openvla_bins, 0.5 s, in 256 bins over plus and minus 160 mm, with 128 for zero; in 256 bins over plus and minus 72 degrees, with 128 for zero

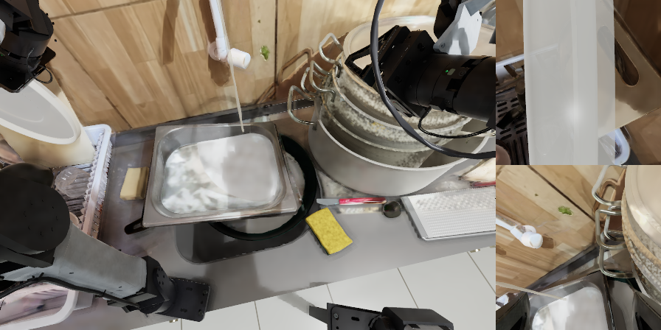R 186 -145 341, -32 -46 83, 82 30 49, 69. L -440 -160 402, -78 16 60, 22 -83 51, 12. Camera 716, -9 -51 -86

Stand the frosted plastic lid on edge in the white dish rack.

128 128 128 128 128 128 183 110 135 167 123 114 127 0
